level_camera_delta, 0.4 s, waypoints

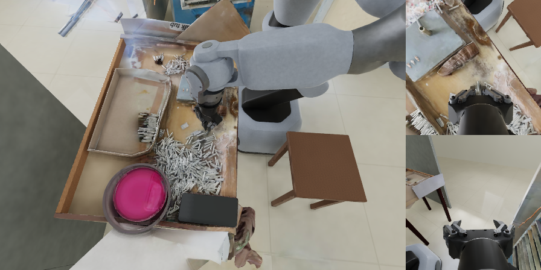R 88 425 1394, -72 59 -38, -46 1 89, 90. L 16 625 337, 0 100 0, 75 0 -66, 13. Camera 639, 0 89 45, 100 0 0

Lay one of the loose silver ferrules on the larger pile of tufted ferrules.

L500503500500499500501
